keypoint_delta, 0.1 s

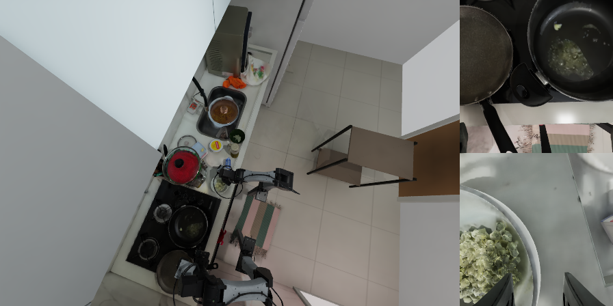R -32 1151 175, -39 91 11, 55 14 82, 34. L -173 907 -272, -45 88 16, 33 -1 94, 98. Camera 1222, 0 95 30, 100 0 0

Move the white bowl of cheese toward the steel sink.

R496508501495497501495498501
